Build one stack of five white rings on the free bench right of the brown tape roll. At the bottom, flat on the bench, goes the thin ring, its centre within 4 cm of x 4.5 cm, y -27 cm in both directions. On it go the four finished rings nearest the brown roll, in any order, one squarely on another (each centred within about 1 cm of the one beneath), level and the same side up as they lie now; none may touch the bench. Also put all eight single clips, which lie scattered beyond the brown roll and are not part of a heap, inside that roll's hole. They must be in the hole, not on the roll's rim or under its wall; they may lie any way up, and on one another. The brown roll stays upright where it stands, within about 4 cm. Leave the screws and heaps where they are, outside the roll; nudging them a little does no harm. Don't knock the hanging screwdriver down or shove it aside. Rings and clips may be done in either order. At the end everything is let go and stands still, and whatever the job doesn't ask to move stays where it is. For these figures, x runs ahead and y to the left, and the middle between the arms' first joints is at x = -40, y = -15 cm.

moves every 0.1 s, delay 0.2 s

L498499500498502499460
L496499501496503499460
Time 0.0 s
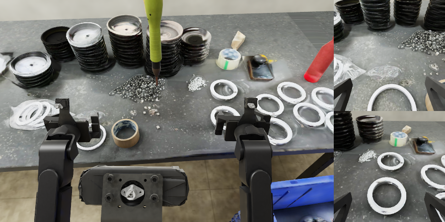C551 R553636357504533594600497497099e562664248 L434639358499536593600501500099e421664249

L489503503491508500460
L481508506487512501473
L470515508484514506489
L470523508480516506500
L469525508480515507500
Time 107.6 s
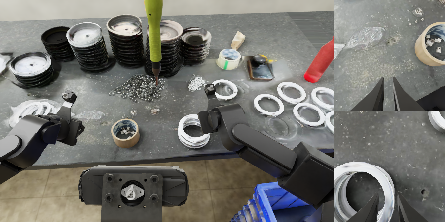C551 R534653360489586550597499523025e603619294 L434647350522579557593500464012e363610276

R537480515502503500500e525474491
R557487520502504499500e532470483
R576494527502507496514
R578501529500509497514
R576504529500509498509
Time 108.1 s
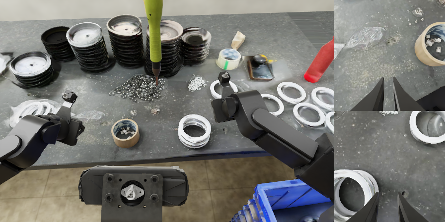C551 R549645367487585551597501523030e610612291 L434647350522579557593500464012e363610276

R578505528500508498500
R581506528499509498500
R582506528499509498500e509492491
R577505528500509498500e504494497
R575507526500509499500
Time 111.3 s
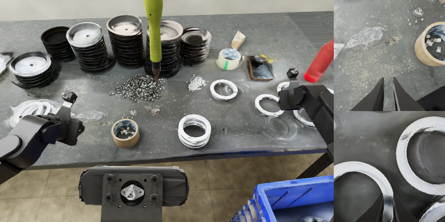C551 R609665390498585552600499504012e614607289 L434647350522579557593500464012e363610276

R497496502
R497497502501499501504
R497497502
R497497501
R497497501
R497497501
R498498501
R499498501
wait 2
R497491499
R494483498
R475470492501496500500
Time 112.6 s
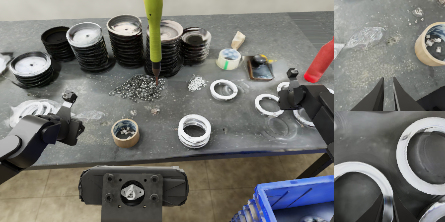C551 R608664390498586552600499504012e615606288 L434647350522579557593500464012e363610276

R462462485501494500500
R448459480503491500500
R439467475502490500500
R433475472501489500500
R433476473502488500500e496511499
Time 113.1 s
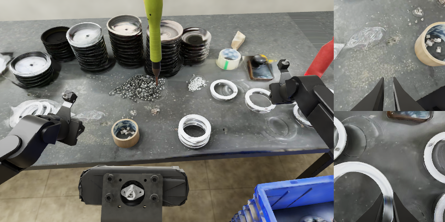C551 R591651385495586552599500511012e617605286 L434647350522579557593500464012e363610276

R434482472501488500500e492514503
R430488472501489502500
R426493474502488501500
R427499472501488500500
R438506474499490500500
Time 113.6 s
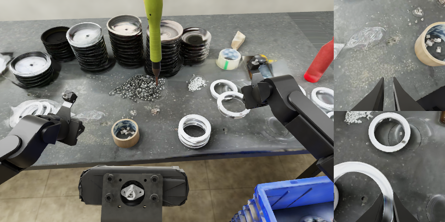C551 R558641372486585551596499527012e613610287 L434647350522579557593500464012e363610276

R446508477499491501500
R462512483500494500500
R470516486500495500500e490504509
R481518490499497500500e495501506
R489516493498497499500
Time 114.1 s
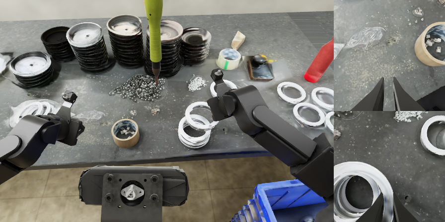C551 R535645363480585550593499538012e606616294 L434647350522579557593500464012e363610276

R495505500
R498503501
R499503501
R499503501
R499503500
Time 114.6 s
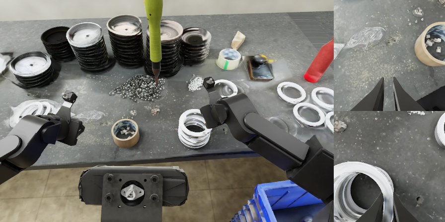C551 R533648361480585548592499540012e605616295 L434647350522579557593500464012e363610276

R499503500
R500502500
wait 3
R501501501500500500515
R501501501500500500515
R501501500500501500511
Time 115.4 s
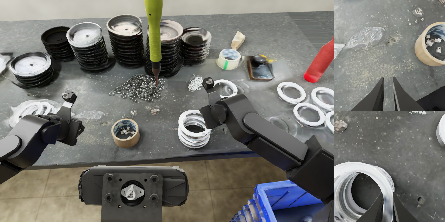C551 R532648361479585548591499540015e605616295 L434647350522579557593500464012e363610276

hold
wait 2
R500491500
R500483501
R503476508
R506471513502502501500
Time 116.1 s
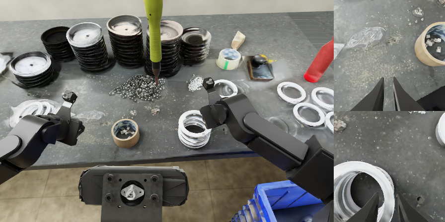C551 R533648361480586547592499540025e605616295 L434647350522579557593500464012e363610276

R521478528502506501500e506478508
R531486541502509501500e506478507
R547498554501512498514
R553508555499513498514
R555512558499514499509
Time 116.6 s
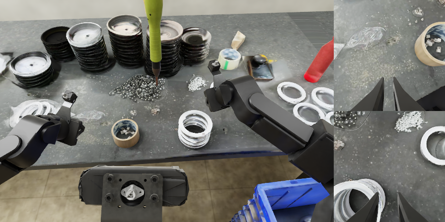C551 R539640374481585549594501535030e605609300 L434647350522579557593500464012e363610276

R552510559500513500500
R549513556500511500500
R543516553499510501500
R538519545499509501500
R533520537499509500500
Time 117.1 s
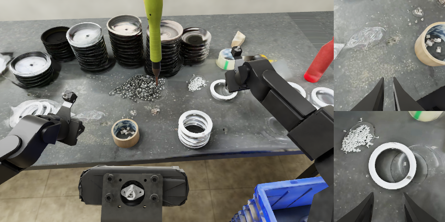C551 R560647397490585552598499522038e602605304 L434647350522579557593500464012e363610276

R520523523499506500500
R509523514499504500500
R501520506
R498517502e491511502
R499509500e495509499
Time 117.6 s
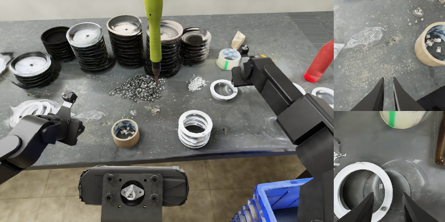C551 R569657411493585552599500513039e594605311 L434647350522579557593500464012e363610276

R499506498
R502502499
R503500500
R503501500
R503501500
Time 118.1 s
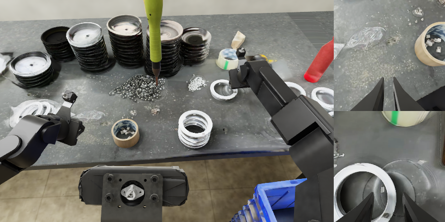C551 R568659411493585552599499513039e592607312 L434647350522579557593500464012e363610276

R502501499
R502502499
hold
hold
hold
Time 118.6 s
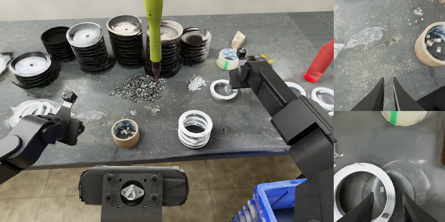C551 R568659411493585552599500513039e592607312 L434647350522579557593500464012e363610276

hold
R502507501
R504514502
R503517501
R498516500
R495508500
R495503500
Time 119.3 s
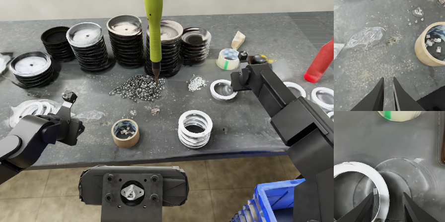C551 R570664412494585552599500512039e592608312 L434647350522579557593500464012e363610276

R496499500500499500469
R496498500500499500469
R496498500500499500481
R496498500
R496498501
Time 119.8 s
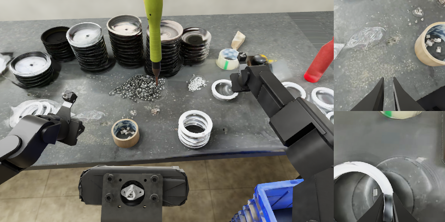C551 R570664412494585552599500512011e591609312 L434647350522579557593500464012e363610276

R496498501
R496498501
R496497501
R497498501
R497499500
R497499500
R497499500
R497499500
R498499500
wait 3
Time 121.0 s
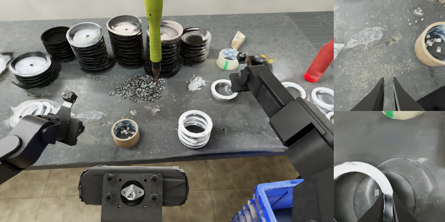C551 R569664412494585552599500513011e592608312 L434647350522579557593500464012e363610276

R498492498
R498483496
R490464485501497500500
R485451475502496500500
R480445463503493500500
R471449456503491501500
R463459449503489501500
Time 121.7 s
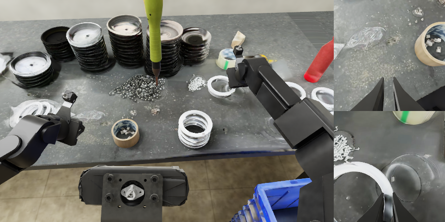C551 R562648403493586550599499517011e597607308 L434647350522579557593500464012e363610276

R462464446502489501500
R463478443502490501500
R463487443502490501500
R468501447501491500500
R474505456501492500500
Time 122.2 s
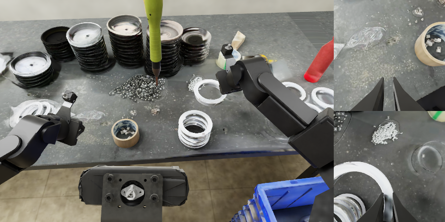C551 R542635377483585549595501532011e604608301 L434647350522579557593500464012e363610276

R483512466500494499500
R490515474500496499500e505500495
R497516485e505496496
R502516491
R505509498
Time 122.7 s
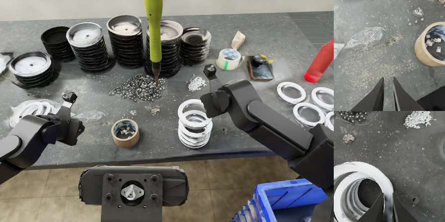C551 R531641362478585548591501541011e605611298 L434647350522579557593500464012e363610276

R505505498
R506503499
R505502500
R506502500
R506502500
R505502500
R504501500
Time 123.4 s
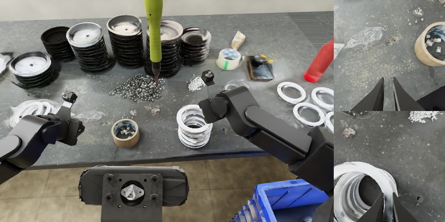C551 R531642362478585548591501541011e605611298 L434647350522579557593500464012e363610276

hold
hold
hold
hold
hold
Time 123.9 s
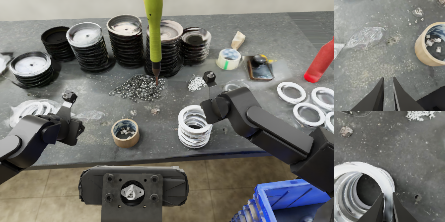C551 R532643361479585548591500541011e606611297 L434647350522579557593500464012e363610276

R500500500500500500516
R500500500500500500516
R500500500501500500512
hold
hold
hold
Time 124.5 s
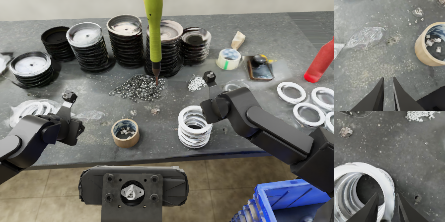C551 R532643361479585548591500541026e606611297 L434647350522579557593500464012e363610276

hold
R500491500
R500483501
R502474498502500501500
R504467497505500502500
R507474490506499503500e516481492
R508483485507499503500e518485486
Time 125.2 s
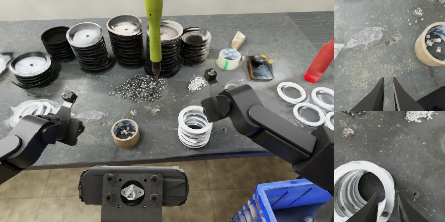C551 R533637360479584549592500540026e608609296 L434647350522579557593500464012e363610276

R508491484506499501500
R502496485504499502500
R498500491
R500498497
R500497502
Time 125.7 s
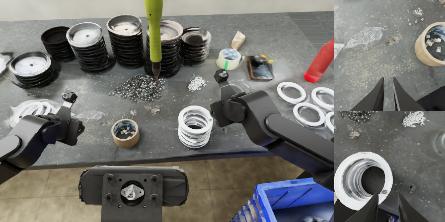C551 R536633353475580555591500541026e613605291 L434647350522579557593500464012e363610276

R500497502
R500497502
R500497502
R500498501
hold
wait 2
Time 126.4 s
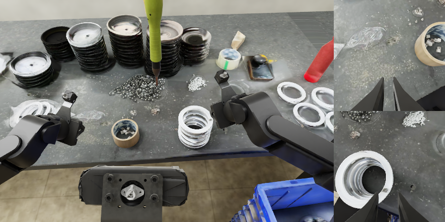C551 R536632353475580555591500541026e613605291 L434647350522579557593500464012e363610276

hold
hold
hold
hold
hold
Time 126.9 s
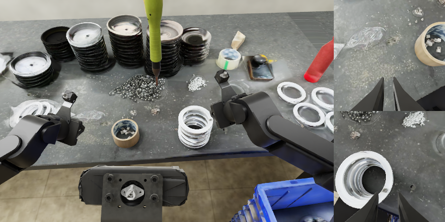C551 R536632353475580555591500541026e613605291 L434647350522579557593500464012e363610276

hold
hold
hold
hold
hold
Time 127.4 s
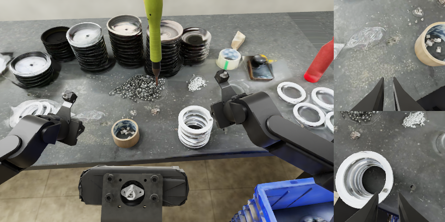C551 R536632353475580555591500541026e613605291 L434647350522579557593500464012e363610276

done
